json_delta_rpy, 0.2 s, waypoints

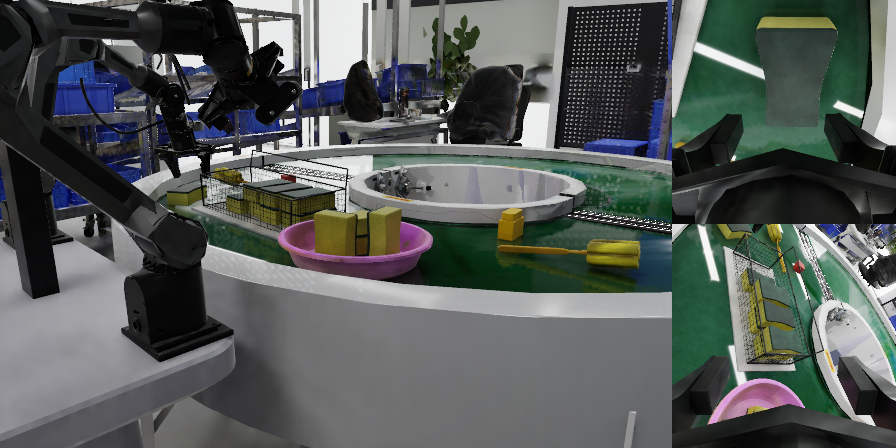R 219 -160 279, 61 66 -44, 71 -21 67, 85. L 414 410 73, 29 16 -94, -55 83 -3, 72. Camera -315 -960 327, 65 72 -25, 74 -67 0

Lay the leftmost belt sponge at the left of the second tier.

{"right": {"position": {"x": 0.1, "y": -0.3, "z": 0.0}}, "left": {"position": {"x": -1.2, "y": 9.6, "z": -9.2}, "rotation": {"roll": 1.8, "pitch": 0.9, "yaw": -0.1}, "grip": 0.86}}
